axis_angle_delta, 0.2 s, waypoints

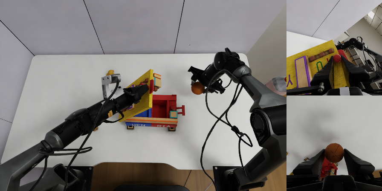R 373 -214 116, 5 15 -99, -59 -80 -15, 58. L 282 30 295, 58 -77 -26, -32 -51 80, 21. Camera 12 8 854, 40 3 -92, 0 -100 -4

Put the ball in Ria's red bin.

right position: -1.4 3.1 2.4; rotation: 0.32 0.17 -0.93 12.3; gripper: 1.7
left position: 0.0 0.0 -0.3; rotation: 0.95 0.14 -0.29 1.1; gripper: 0.0
